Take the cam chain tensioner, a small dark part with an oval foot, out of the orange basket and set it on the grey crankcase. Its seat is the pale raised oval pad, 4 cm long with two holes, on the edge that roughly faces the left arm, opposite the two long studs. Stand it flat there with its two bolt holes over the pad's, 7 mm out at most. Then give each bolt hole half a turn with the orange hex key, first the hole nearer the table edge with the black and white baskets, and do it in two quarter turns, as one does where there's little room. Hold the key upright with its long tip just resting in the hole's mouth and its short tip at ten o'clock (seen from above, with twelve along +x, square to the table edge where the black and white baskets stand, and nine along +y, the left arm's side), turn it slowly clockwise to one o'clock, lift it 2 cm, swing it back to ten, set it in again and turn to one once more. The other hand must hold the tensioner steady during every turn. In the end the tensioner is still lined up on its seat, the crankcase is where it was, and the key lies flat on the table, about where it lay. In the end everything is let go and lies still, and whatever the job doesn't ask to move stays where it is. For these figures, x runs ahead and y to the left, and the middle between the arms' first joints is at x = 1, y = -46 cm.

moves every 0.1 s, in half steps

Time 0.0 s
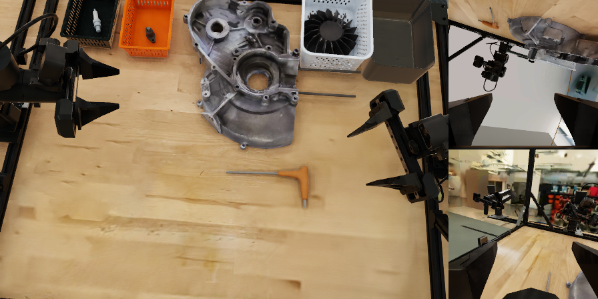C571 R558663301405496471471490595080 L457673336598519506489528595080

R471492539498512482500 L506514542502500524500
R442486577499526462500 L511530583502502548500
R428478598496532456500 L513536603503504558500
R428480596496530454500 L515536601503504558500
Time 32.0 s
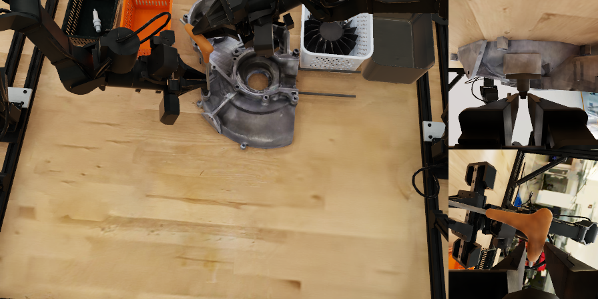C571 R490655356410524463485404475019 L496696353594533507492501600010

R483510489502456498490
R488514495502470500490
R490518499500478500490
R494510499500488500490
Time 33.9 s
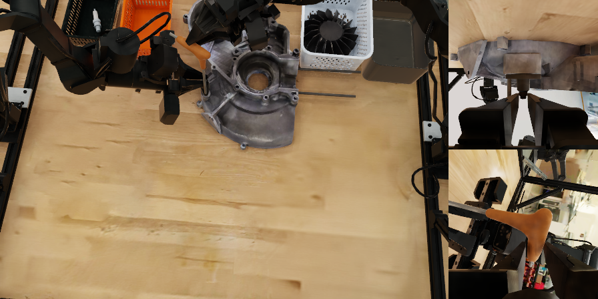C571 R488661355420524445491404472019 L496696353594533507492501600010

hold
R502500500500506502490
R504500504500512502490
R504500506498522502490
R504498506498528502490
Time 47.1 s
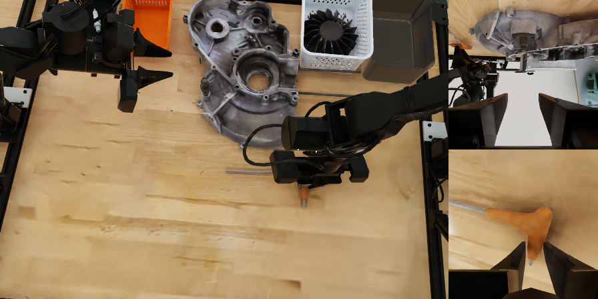C571 R546709300481594473597522507019 L480678351594533507492502600039

R502506500
hold
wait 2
R500500500500498500514
R500500500500498500513
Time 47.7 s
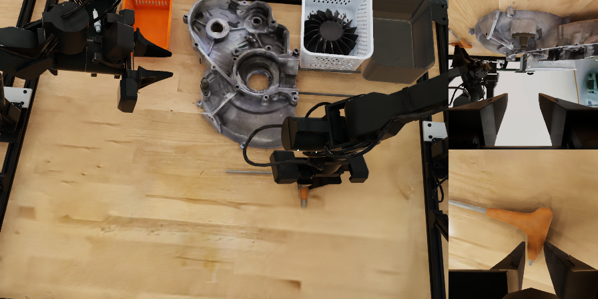C571 R546709300481594473597522507019 L480678351594533507492502600039

R500500500500500500511
hold
hold
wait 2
R498482500
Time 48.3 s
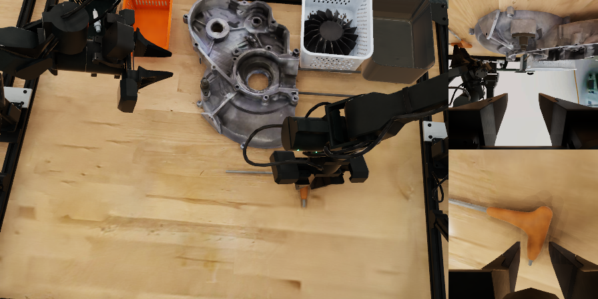C571 R546709300481594473597522508030 L480678351594533507492502600039

R496464500
R490444501500500500509
R488432501500500500509
R484416503500500502512
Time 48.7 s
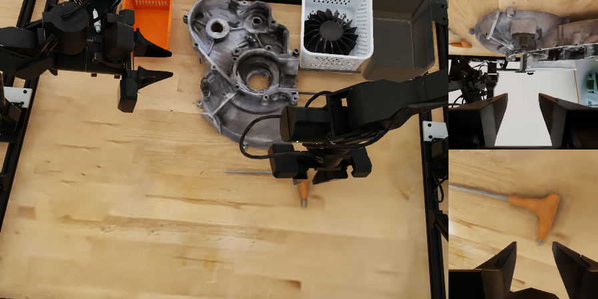C571 R543698300481594473597522507039 L480678351594533507492502600039

R484408501500500500508
R490442501500500500505
R498480500
hold
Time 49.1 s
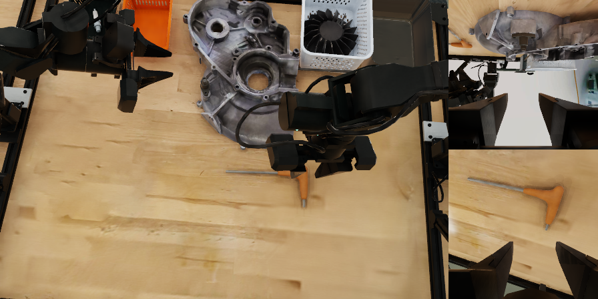C571 R542688300481594473597522508045 L480678351594533507492502600039

hold
hold
hold
hold
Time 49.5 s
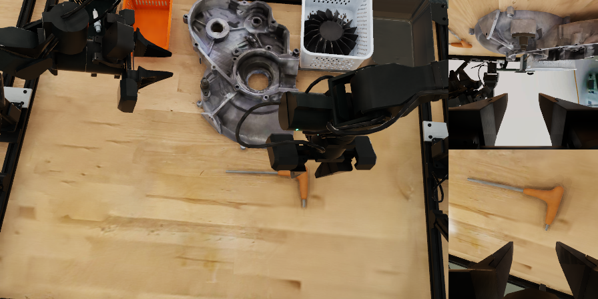C571 R542688300481594473597522508045 L480678351594533507492502600039

hold
hold
hold
hold
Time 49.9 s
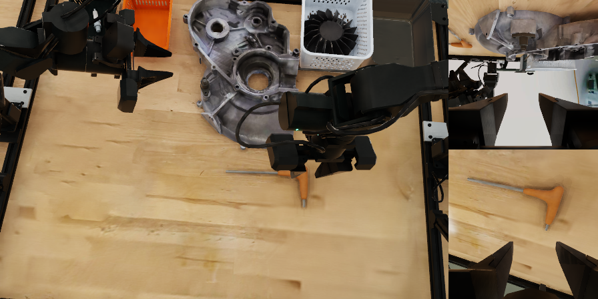C571 R542688300481594473597522508045 L480678351594533507492502600039

hold
hold
hold
hold
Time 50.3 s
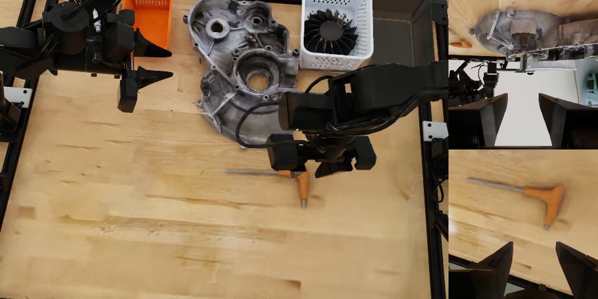C571 R542688300481594473597522508045 L480678351594533507492502600039

done
